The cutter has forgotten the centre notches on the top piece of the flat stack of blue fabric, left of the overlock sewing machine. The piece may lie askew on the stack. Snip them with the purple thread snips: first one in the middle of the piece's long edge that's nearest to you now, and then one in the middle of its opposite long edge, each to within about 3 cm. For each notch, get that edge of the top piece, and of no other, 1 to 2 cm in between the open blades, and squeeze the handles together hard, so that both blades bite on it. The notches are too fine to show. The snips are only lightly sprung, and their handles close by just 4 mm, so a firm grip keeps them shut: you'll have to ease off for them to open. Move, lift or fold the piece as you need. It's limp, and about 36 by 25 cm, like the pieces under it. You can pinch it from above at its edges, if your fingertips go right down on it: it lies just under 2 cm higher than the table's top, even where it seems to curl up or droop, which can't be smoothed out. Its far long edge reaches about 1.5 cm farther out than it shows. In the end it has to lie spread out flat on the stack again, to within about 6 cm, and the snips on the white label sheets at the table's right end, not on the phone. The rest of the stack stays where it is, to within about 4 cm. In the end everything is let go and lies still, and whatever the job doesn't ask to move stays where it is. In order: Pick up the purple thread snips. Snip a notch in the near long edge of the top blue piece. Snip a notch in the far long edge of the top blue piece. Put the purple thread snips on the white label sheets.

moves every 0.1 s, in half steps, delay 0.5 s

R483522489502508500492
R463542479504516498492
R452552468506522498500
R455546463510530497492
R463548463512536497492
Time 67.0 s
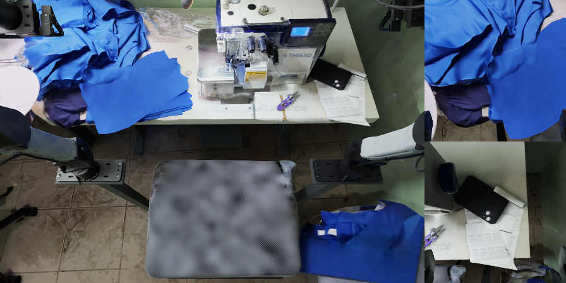C567 R613613372501587549600499500098 L391617375502589546600498501098

R466550465510538497500
R468552468510540497492
R468552474512542497493
R472548476514542497500
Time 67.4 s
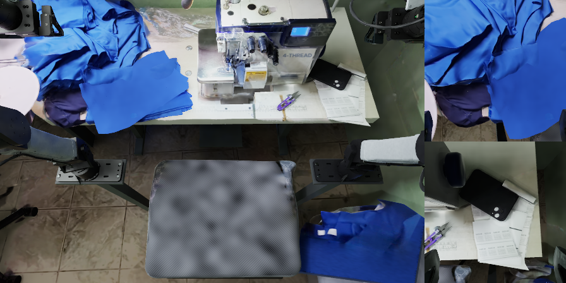C567 R606621370502587550600499498089 L391617375502589546600498501098

R471546482516544497492
R469546486518544497492
R469544490520544499500
R466548498518544499493
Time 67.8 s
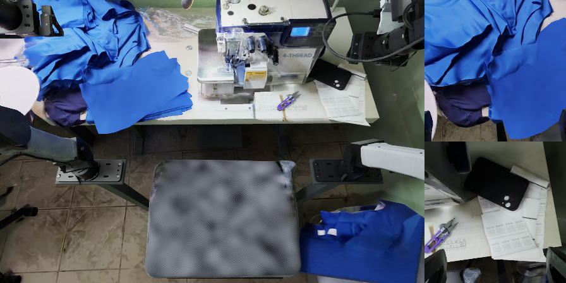C567 R595633363510586551599497486076 L391617375502589546600498501098

R460552501518542499493
R460550503518538499500
R458550505520536499492
R453550507520534499493
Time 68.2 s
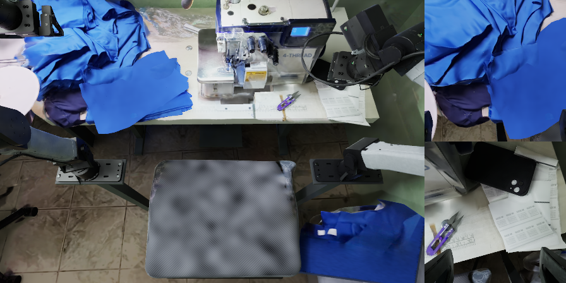C567 R587643358519584551596495473069 L391617375502589546600498501098

R453550509520532499500
R453550509520530501493
R451550510520530501493
R453546511518526501500
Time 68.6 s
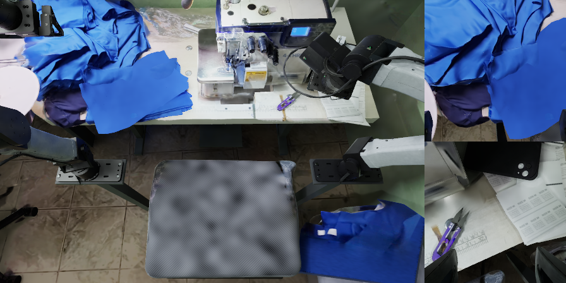C567 R579651357527582550592493461060 L391617375502589546600498501098

R463528513516520501500
R463512517518518505492
R460506519518514507492
R461510517518512505500
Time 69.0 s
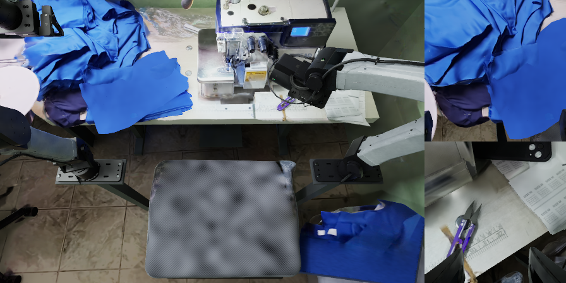C567 R571661358535580549586493449050 L391617375502589546600498501098

R465510513516510503500
R467504514514508503500
R471502516514506503500
R473500516514504503500
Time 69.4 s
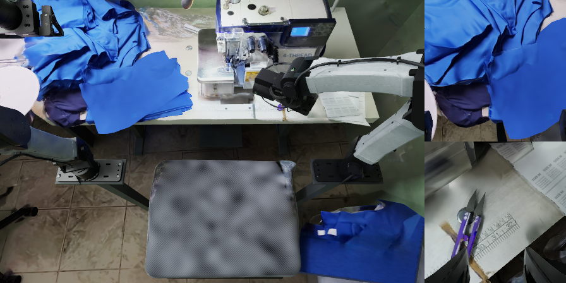C567 R565670358542578547580493440041 L391617375502589546600498501098

R475500514512504503500
R473500514512504503500
R475500512512504503500
R479496511510502503500
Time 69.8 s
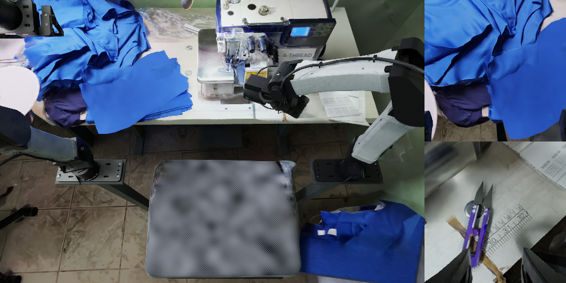C567 R562673358544577546577494436041 L391617375502589546600498501098

R483492511510500503500
R483490513510498503500
R485492513510498503500
R485490511508498501500
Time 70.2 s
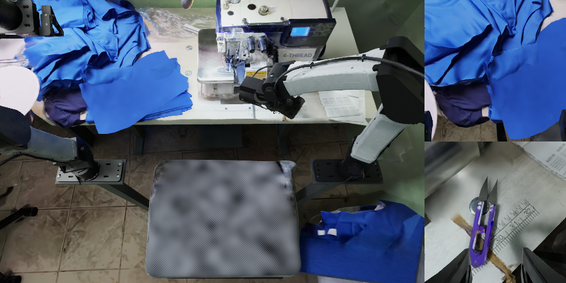C567 R560674358545576546575495434041 L391617375502589546600498501098

R487490511508498501500
R489492509508498501500
R496496506
R498498504
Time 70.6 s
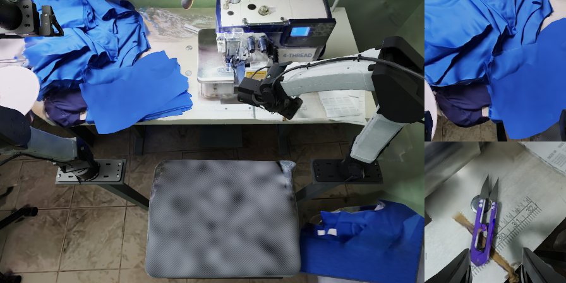C567 R559675358546576546574496433041 L391617375502589546600498501098

hold
hold
hold
hold
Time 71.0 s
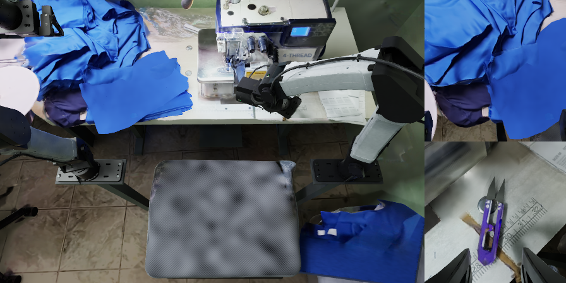C567 R558674360545575549575498434041 L391617375502589546600498501098

R511516515502512498500
R522532528504522496500
R522530526502520496500
R528528526504520496500
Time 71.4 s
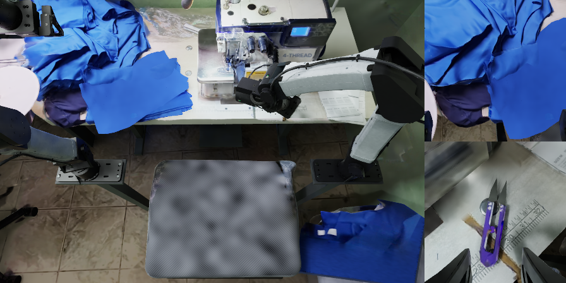C567 R558674360545574550575499434041 L391617375502589546600498501098

R522524526506518498500
R524524524504518496500
R523524518502514496500
R519520513502508498500
R515518511
